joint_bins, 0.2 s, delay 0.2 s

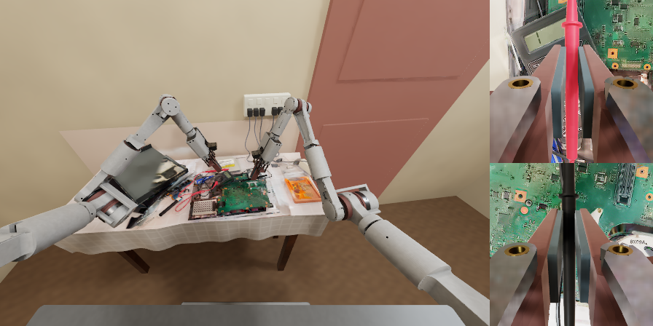R joints 164 -102 -95 -49 28 122 -79, 620 -36 84, -11 36 -93, 96 28 -1, 7. L joints -145 -84 132 -91 -56 103 22, 645 116 108, 8 -39 -92, -99 -17 -1, 7. Torso joints 355. Base. Head 0 39. Camera 110 0 579, 77 0 -64, 0 -100 0

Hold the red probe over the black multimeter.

128 128 128 128 128 128 128 0 128 128 128 128 128 128 128 0 128 128 128 128 128 128
